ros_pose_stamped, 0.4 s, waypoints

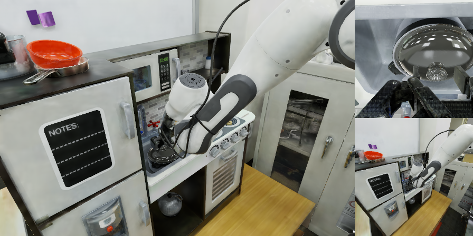R 780 69 26, 47 0 -88, 0 100 0, 52. Camera 219 452 518, 68 -55 -48, -65 -76 -4
pose: {position: {x: 0.7796, y: 0.0689, z: 0.0257}, orientation: {x: 0.001, y: 0.970, z: 0.000, w: 0.243}}
gripper: {position: 0.0518}

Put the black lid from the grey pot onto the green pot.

pose: {position: {x: 0.7803, y: 0.0692, z: 0.0261}, orientation: {x: 0.001, y: 0.970, z: 0.000, w: 0.244}}
gripper: {position: 0.0112}
